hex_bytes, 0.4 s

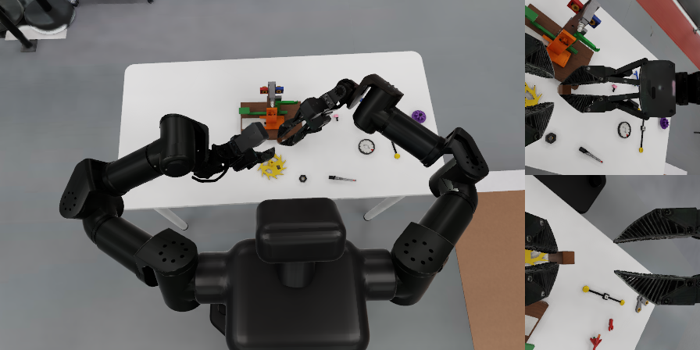R 51 1025 436, -66 70 -27, -51 -17 84, 10. L 10 963 398, 54 70 47, 50 17 -85, 28. Camera 1250, -1 95 30, 100 1 0

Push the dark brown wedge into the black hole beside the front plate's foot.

800800800800800800FFF7E080A93681B84980CB54
